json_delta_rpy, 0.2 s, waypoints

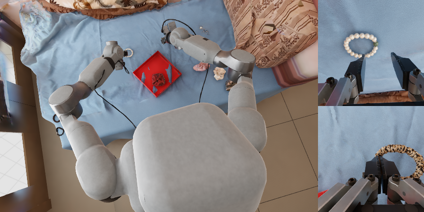R 705 -176 67, 50 8 -86, 17 -99 0, 5. L 683 120 66, 49 -9 -87, 17 99 0, 35. Camera 70 33 1137, 18 -5 -98, -26 -96 0

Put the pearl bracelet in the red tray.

{"right": {"position": {"x": -2.7, "y": 2.3, "z": 2.3}, "rotation": {"roll": 0.2, "pitch": 0.0, "yaw": 0.2}, "grip": 0.00}, "left": {"position": {"x": 2.1, "y": 0.1, "z": 1.9}, "rotation": {"roll": 0.4, "pitch": -0.3, "yaw": -0.2}, "grip": 0.34}}
